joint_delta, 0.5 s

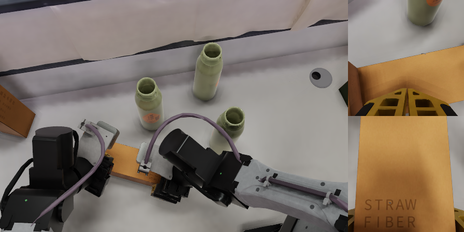R joints 48 80 31 -8 -9 -13, 191 20 40, 25 51 -83, 90 -44 0, 65. L joints -13 57 32 -33 15 21, 233 136 97, 45 -36 -82, -61 -79 1, 0. Camera 46 18 802, 34 -6 -94, -18 -98 0

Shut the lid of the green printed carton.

R502505501489505500493 L618545587429563613500
